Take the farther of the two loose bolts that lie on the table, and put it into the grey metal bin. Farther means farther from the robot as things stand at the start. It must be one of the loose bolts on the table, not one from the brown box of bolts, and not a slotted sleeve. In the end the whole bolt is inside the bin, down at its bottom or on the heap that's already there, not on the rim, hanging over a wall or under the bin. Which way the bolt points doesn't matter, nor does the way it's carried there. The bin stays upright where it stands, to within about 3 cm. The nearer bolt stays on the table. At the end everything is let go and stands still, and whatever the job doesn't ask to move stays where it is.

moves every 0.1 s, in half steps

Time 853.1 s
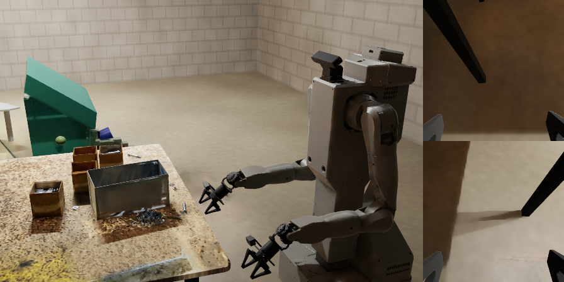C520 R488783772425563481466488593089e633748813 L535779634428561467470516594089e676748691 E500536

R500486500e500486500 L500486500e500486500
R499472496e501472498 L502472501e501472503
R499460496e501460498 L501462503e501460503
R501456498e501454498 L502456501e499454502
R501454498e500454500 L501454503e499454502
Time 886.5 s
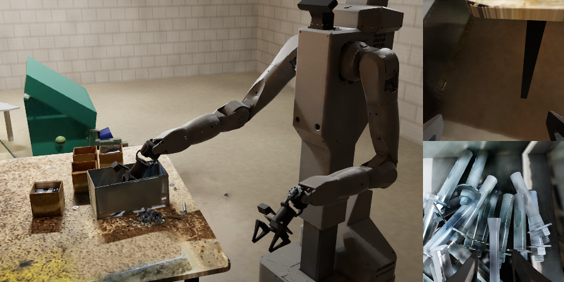C520 R412712664446582481466499594029e529652737 L544722591438561451448516584089e667691680 E500536

L500496500
L500494500
R502472501498500503500 L500494500
R504450501497500508500
R509422504495500516500
R516408508492500519500
R522404510489498524500
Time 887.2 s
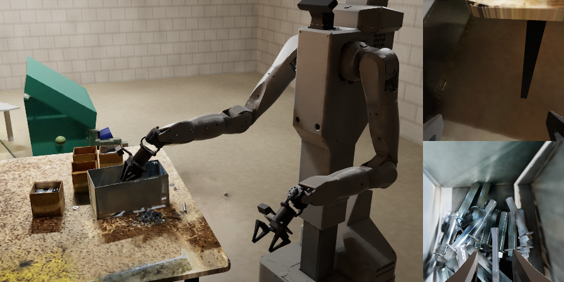C520 R413694664436573477466500594029e533659743 L544722591438561451448516584089e667691680 E500536

R524404511490498527500
R520422513492500526500
R517436511493500522500e510522547
R509466508497500512500e500508533
R501490510
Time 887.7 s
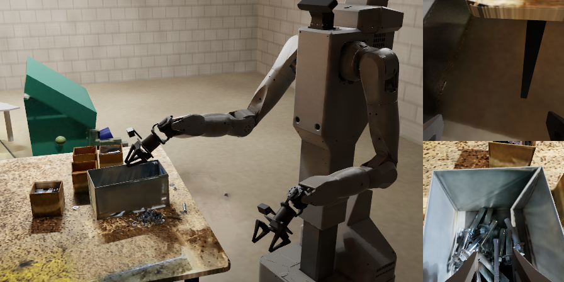C520 R417678666425560472465501594029e537667752 L544722591438561451448516584089e667691680 E500536

R497498508
hold
hold
hold
hold
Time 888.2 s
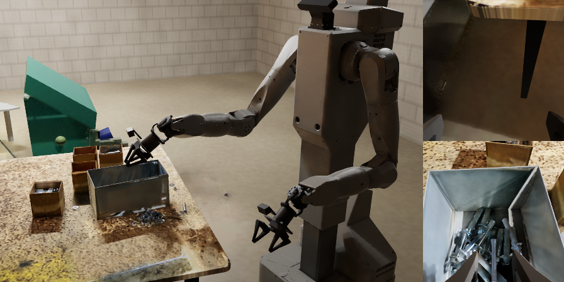C520 R417678666425560472466501594029e537667752 L544722591438561451448516584089e667691680 E500536

hold
hold
hold
hold
hold
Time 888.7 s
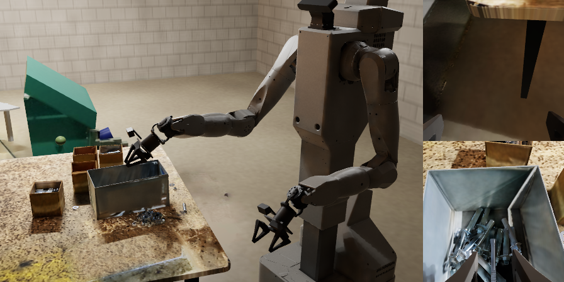C520 R417679667425560472466501594029e537667752 L544722591438561451448516584089e667691680 E500536

hold
hold
hold
hold
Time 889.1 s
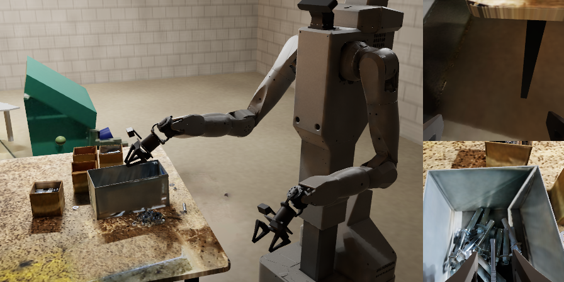C520 R417679667425560472466501594029e537667752 L544722591438561451448516584089e667691680 E500536

hold
hold
hold
hold
hold
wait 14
done
